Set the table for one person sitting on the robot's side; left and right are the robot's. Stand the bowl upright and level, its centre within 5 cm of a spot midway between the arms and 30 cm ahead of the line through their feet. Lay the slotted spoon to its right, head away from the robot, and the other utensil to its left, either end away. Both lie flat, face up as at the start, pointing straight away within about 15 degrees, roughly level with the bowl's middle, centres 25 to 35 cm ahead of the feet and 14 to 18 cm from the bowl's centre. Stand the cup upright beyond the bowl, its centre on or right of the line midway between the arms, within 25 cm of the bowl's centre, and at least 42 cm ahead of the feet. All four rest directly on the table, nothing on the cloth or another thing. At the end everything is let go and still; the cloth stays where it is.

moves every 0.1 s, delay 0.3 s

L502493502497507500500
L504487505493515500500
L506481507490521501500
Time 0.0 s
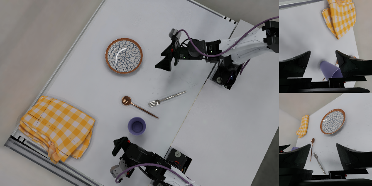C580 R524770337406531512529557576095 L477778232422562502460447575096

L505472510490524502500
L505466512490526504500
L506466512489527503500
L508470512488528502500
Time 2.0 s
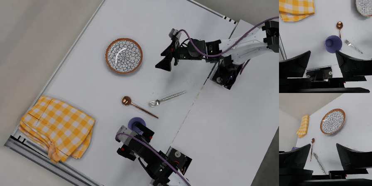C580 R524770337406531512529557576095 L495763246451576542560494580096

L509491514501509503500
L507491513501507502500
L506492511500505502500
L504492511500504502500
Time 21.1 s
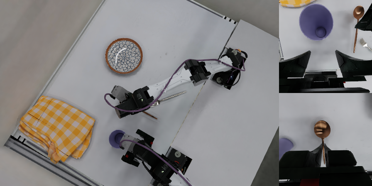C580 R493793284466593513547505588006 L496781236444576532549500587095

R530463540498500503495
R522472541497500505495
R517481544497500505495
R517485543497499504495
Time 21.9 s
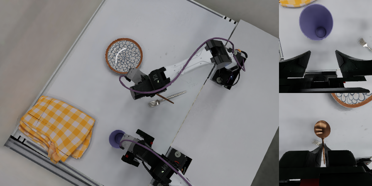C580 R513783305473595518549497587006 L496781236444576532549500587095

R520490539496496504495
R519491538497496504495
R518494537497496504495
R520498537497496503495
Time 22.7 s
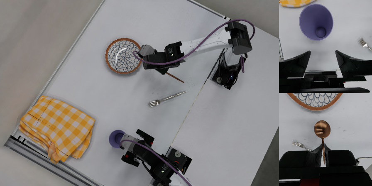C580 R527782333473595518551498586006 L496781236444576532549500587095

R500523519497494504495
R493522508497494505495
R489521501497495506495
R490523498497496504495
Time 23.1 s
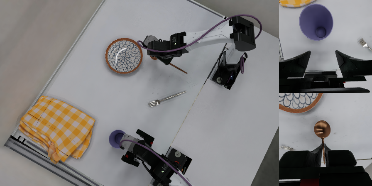C580 R531788343474595518551498586006 L496781236444576532549500587095

R494523498497497502495
R497521498497497501495
R498516498498497502495
R500514498498497502495
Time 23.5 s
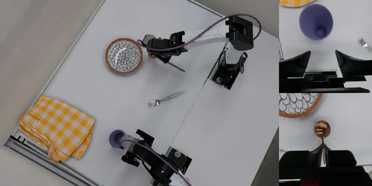C580 R529793346471594517549500587006 L496781236444576532549500587095

R501514498498498501495
R502514498497498500495
R503515498497498500495
R504513498497498500495
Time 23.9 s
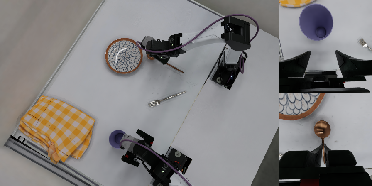C580 R527797346469594517549500587006 L496781236444576532549500587095

R504510498498498500495
R504508498498498500495
R504506498498498500495
R504506498498498500495
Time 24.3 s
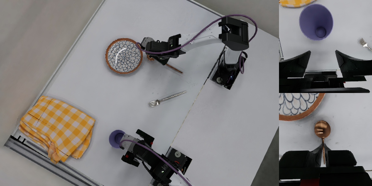C580 R527799345469594516548501588006 L496781236444576532549500587095

R505506498498498500495
R505505498
R502502499
hold
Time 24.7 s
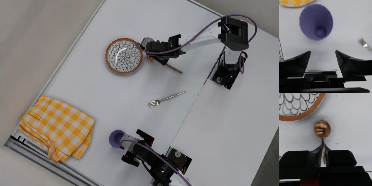C580 R527800345469594516548501588006 L496781236444577532549500587095

R498497500
R499497500
R500498500
R500498500
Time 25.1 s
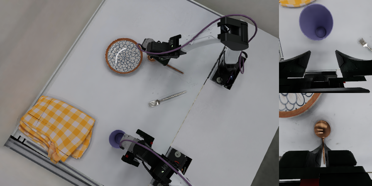C580 R528802345469594514547502588006 L496781236444577532549500587095

R500498500
R500498500
R500498500
R500498500
R500498500
R500498500
R500498500
R500498500
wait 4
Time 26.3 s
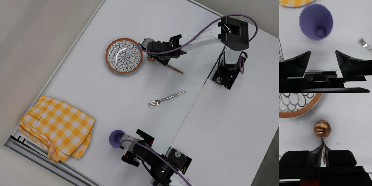C580 R528801345468594514547503588006 L496781236444577532549500587095

R500502501500500499537 L507500511500495495460
R500503501500500499537 L513501522500490490460
R500503500500500499531 L520501533500485486460
R500503500 L518496537500478485485
R500503500 L508491525502478492489
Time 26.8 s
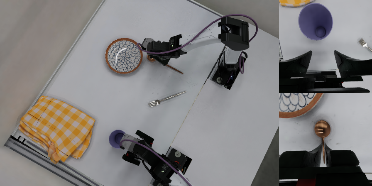C580 R528801345468594514547503588025 L497782238446578532549499587071

R500492500 L508491525502476492500
R501482500 L510492527502475491500
R501467502501499502500 L515495535500475488500
R498453504503497506500 L519498540500475486500
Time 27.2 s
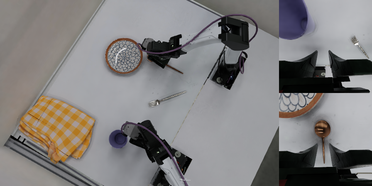C580 R528801345468594514547503588042 L505784249457588523538495592043

R496458504503497507500 L513499525500479490500
R499462514505495508500 L511495521501480492500
R505469524506494508500 L512496521501482491500
R509470532508493508500 L515498525500483489500
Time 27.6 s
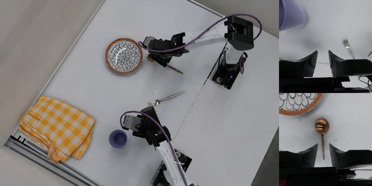C580 R529794345466593514546503589042 L510784259466593514523494597043

R509479525506494505500 L521502532500482486500
R504490512504494503500 L525503535499480484500
R500501501502495499500 L527504539499478483500
R500506497500495498500 L529506540499477482500
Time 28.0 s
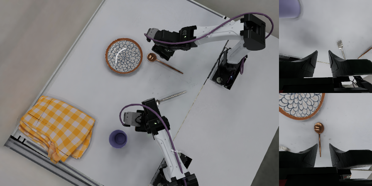C580 R530783352456588518543503590042 L513785266472596509507493600043

R499505497500497499500 L528508537499477481500
R499505497500497499500 L527507532498478482500
R499505497 L522505525498482485500
R498504497 L520504521498486489500
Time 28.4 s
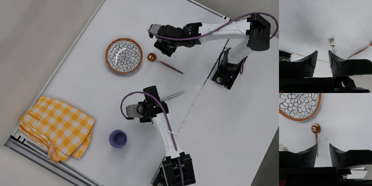C580 R531780355454587519541502591042 L519787278485599504488494599043

R497503498 L518503517499491493500
R498503498 L516503515498493495500
R499503499 L513503513498495496500
R500502499 L510502512499496497500
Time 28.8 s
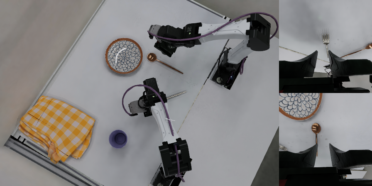C580 R532781355454587519540501592042 L524791287497600503473497596043

L508501510499496497500
L508501509499497498500
L507500511499497498500
L508501511499497498500
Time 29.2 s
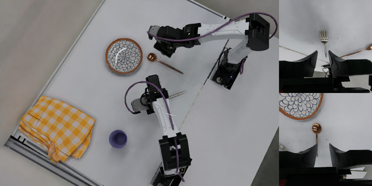C580 R531782354454587518539501592042 L527793290500600501469499595043

L507500510499498498500
L505499507
L504498505
L503497504
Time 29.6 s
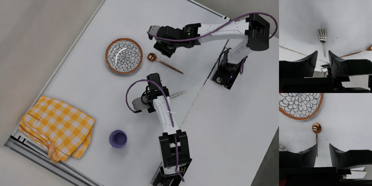C580 R531782354454587518539501592042 L528794292501600501467500595043

L503497504
L503497503
L503498502
L503499500
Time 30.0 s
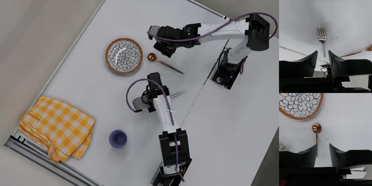C580 R531782354454587518539501592042 L529794293502600501467500594043

L502500498
L501500497
L500500497
hold
